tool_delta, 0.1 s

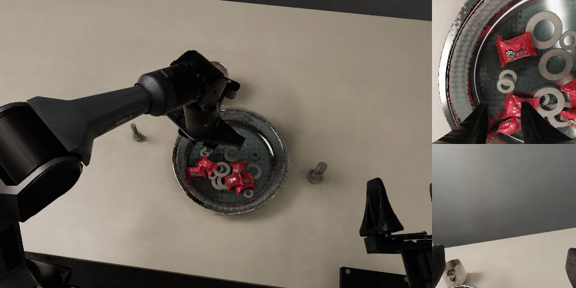R 261 492 160, -7 -4 100, 95 31 8, 100. L -25 681 320, -1 100 0, 89 1 -45, 27. Camera 741, 0 91 42, 100 0 0

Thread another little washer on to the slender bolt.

R500500500500500500500 L501500509500500500499
